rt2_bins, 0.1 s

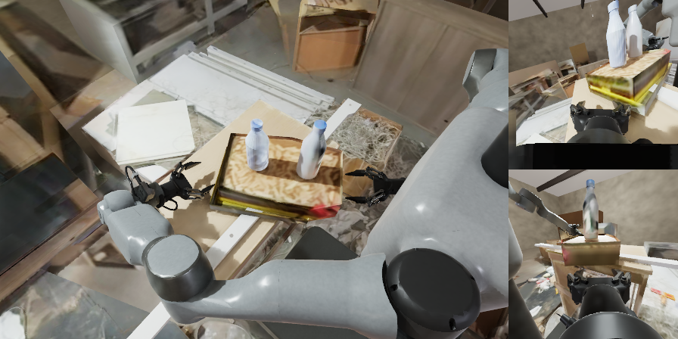R 204 -130 20, 83 50 -26, 51 -86 0, 89. L 568 140 36, -9 -93 -35, -95 19 -25, 89. Camera 128 412 802, 36 -42 -83, -75 -66 0

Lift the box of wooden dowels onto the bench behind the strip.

0 130 130 125 128 128 128 0 128 124 126 127 129 126 0
